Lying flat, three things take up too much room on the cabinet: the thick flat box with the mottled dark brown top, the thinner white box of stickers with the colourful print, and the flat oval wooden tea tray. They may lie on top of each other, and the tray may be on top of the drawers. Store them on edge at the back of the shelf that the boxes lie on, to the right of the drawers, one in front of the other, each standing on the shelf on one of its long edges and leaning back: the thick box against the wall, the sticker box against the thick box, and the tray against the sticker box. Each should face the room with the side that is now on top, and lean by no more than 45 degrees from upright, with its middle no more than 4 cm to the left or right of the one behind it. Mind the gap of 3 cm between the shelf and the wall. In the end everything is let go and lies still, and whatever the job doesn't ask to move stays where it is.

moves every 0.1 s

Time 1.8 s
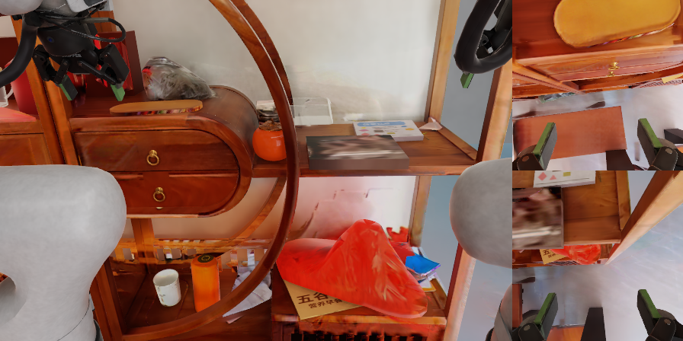C524 R601538414503588548600500493086e573493267 L423539427502588548599504488086e426495276

R495503514
R490506528502500500500
R487508537
R490508534502500500500
R491506532
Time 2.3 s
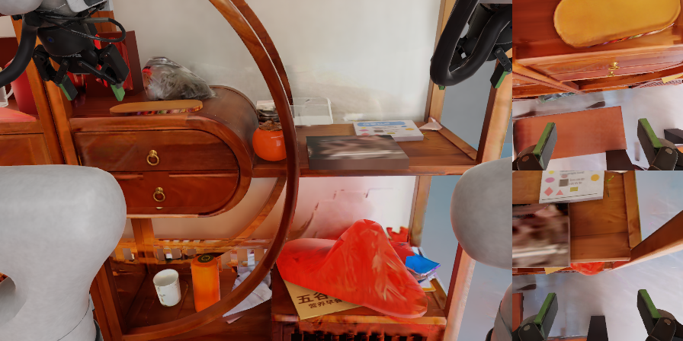C524 R596542428503587550600500493086e575484277 L423539427502588548599504488086e426495276

R490507532502500500500
R490508534502500500500
R491508534503500500500
R492508533
R492508533502501500500
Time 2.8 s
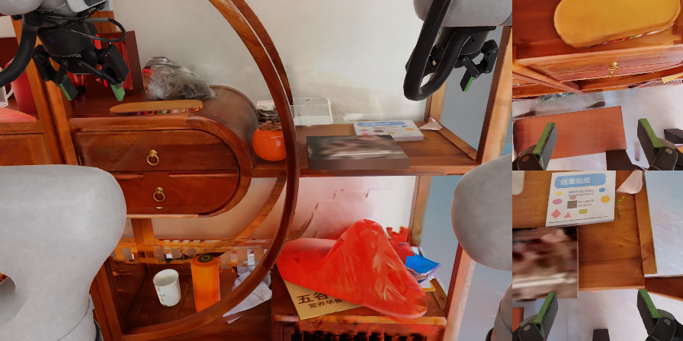C524 R592546445504585553600500493086e577474295 L423539427502588548599504488086e426495276

R493508534
R493509533502500500500
R494509534
R494509534502500500500
R494510533502500500500
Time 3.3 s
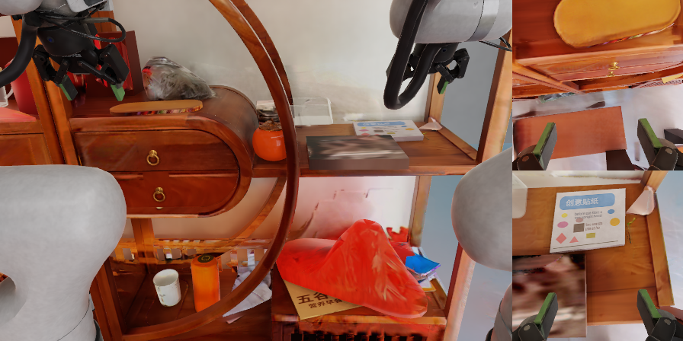C524 R588551462504583556600500493086e578469314 L423539427502588548599504488086e426495276

R496511533503500500500
R497510533
R497510534
R498510534502500500500
R499511534
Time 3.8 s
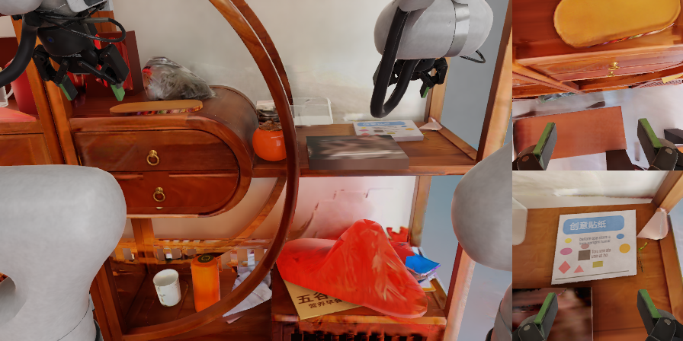C524 R586557479503581558600501493086e578468333 L423539427502588548599504488086e426495276

R499512533502500499500
R498511534502500499500
R499511534
R500512533502501500500
R500511535
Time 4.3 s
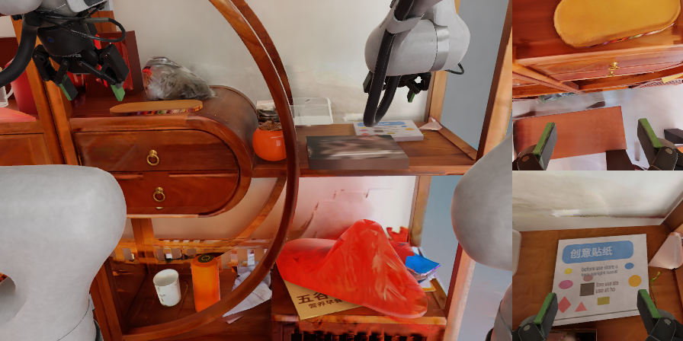C524 R586564496504579561600500493086e579472351 L423539427502588548599504488086e426495276

R499511534502500500500
R499510531
R499506520
R499504516501500499500
R500504515
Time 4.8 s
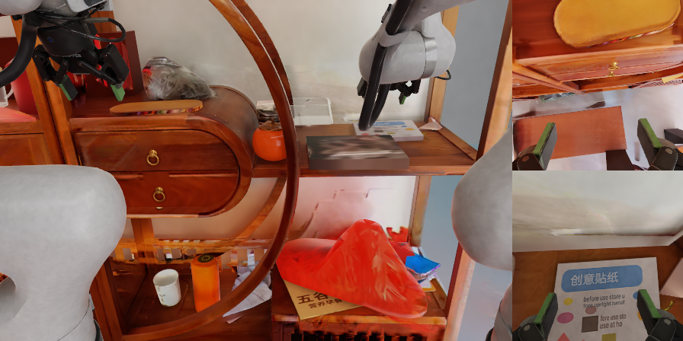C524 R585568508504578562600500493086e580477363 L423539427502588548599504488086e426495276

R500506516
R500505514501500500500
R500502510
R499503508
R500503508
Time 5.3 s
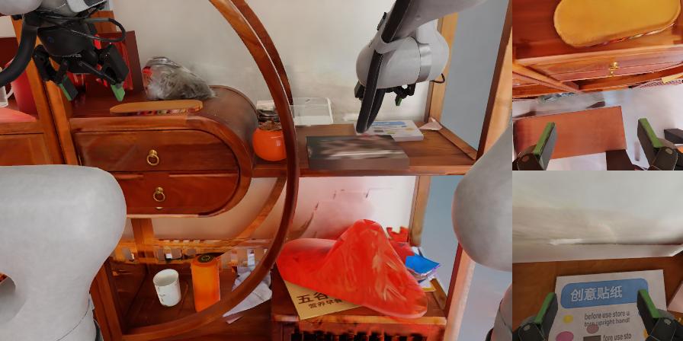C524 R585570514504577563600500493086e580480368 L423539427502588548599504488086e426495276

R500502508
R500502508501500500500
R500502507
R500502505
hold
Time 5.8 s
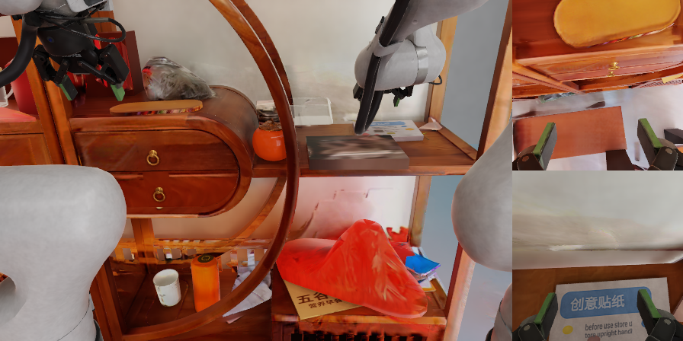C524 R585571516504577564600500493086e580482371 L423539427502588548599504488086e426495276

hold
hold
R501509511499500500500
R502519523497500500500
R502520524497500500500
R501519522498500501500
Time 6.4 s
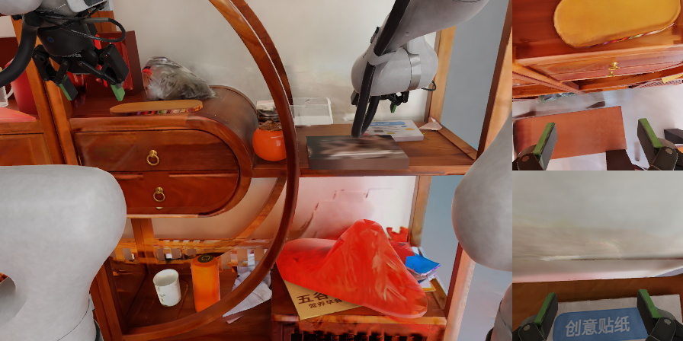C524 R586578524504579561600500493086e581488379 L423539427502588548599504488086e426495276

R501520518498500501500
R501518516
R501515510
R500510503
R499506493
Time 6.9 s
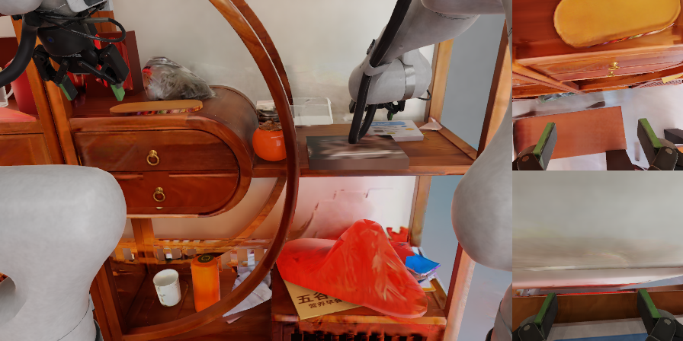C524 R586586529504580560600500493086e581493384 L423539427502588548599504488086e426495276

R498503487
R497498476
R496498471
R496501470
R496504469
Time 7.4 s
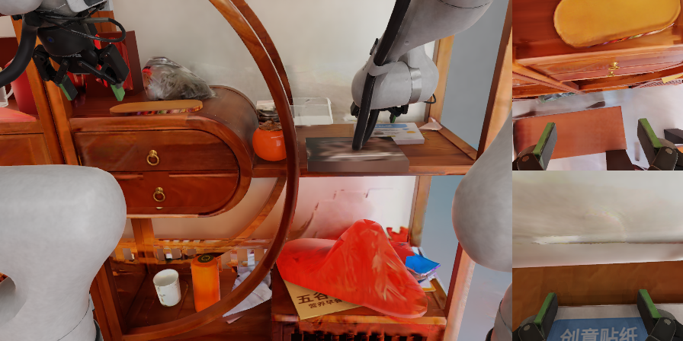C524 R584584518504579561600501493086e580486377 L423539427502588548599504488086e426495276

R497506474
R498506479
R498487486499506504500
R496469487499511508500
R492461482500513509500
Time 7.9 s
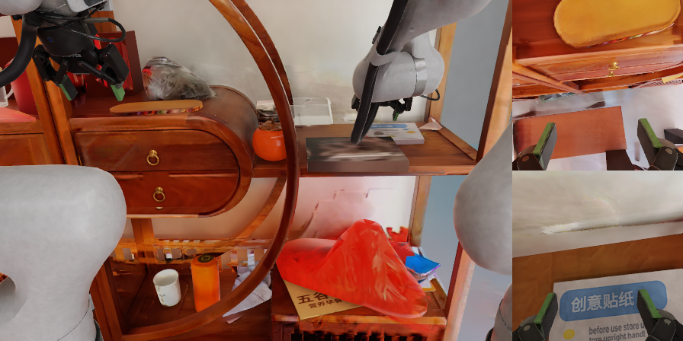C524 R583576510504580560598508482086e578480369 L423539427502588548599504488086e426495276

R489470475500514510500
R488488469500513509500
R488493467500512508500
R491496473500509506500
R490497473501509506500
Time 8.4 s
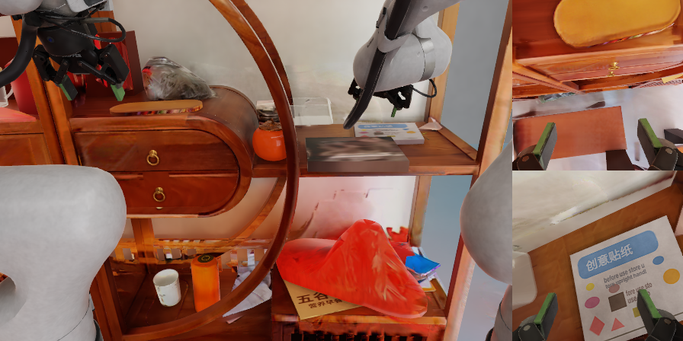C524 R577569495505580560589523462086e577473354 L423539427502588548599504488086e426495276

R490497471501511507500
R490498471501509506500
R490496470501509507500
R489498470501511508500
R489498472500509506500
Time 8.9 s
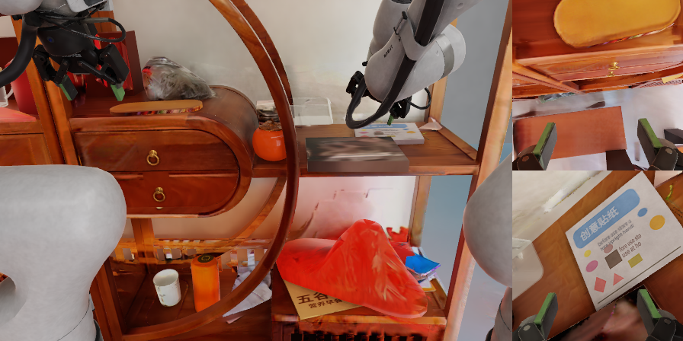C524 R571568480505580560577535446086e579469341 L423539427502588548599504488086e426495276

R490498471500509506494
R490499470501511507494
R490500472501509506500
R492499472501510506500
R490500471500512508500
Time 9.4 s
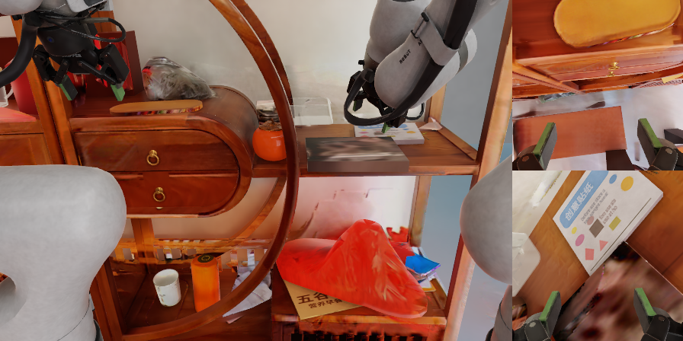C524 R565568466506580560559545433080e580468329 L423539427502588548599504488086e426495276

R490502473500509506500
R492501473501509506500
R491503471501511507500
R490503474501508505500
R492501474501509506500
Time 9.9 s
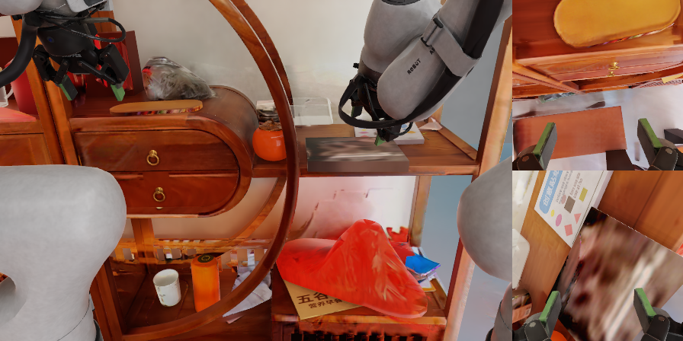C524 R560569452507580560541553425080e580468316 L423539427502588548599504488086e426495276

R492504472500512508500
R491505474500509506500
R492504476501510506500
R491506479501512508500
R492506481500508505500
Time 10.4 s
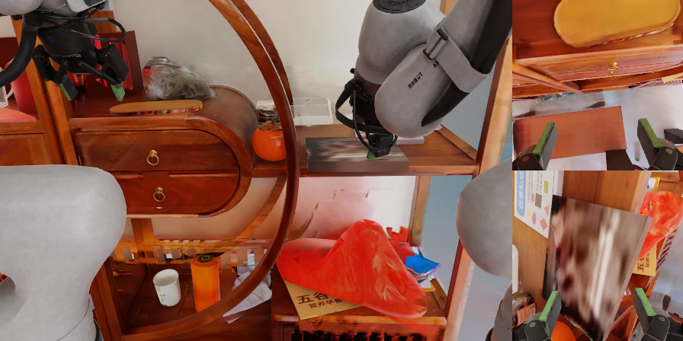C524 R555572440507580559518557420080e578470305 L423539427502588548599504488086e426495276

R494505486501508505500
R494508489500509506500
R492509488500508506500e498502495
R496504493501505504500
R497504495501504503500
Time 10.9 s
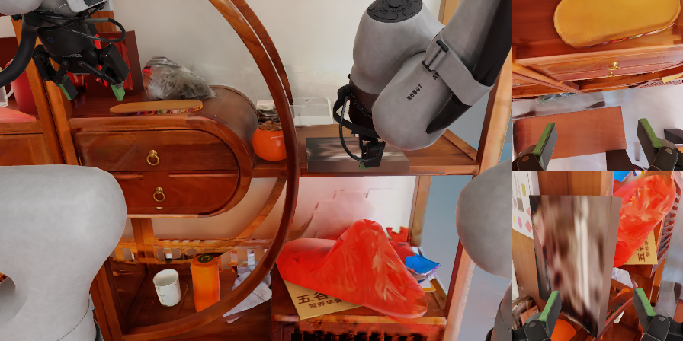C524 R552575435507581559502559419080e577471302 L423539427502588548599504488086e426495276

R497506496500505503500
R497506496500505503500
R496506497500505503500
R496506497501505503500
R496506497501504503500
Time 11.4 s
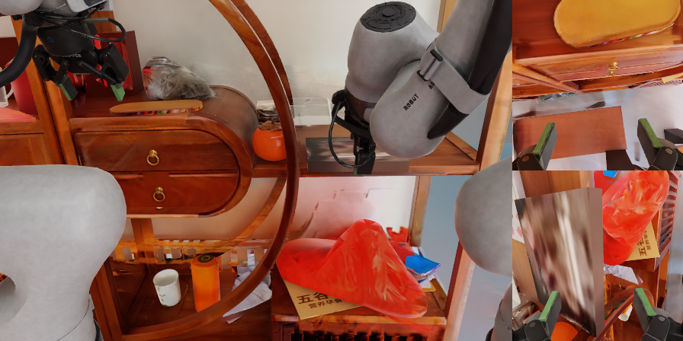C524 R550577433508581559491559420080e574471302 L423539427502588548599504488086e426495276

R499505498500502502500
R500502500
hold
hold
hold
hold
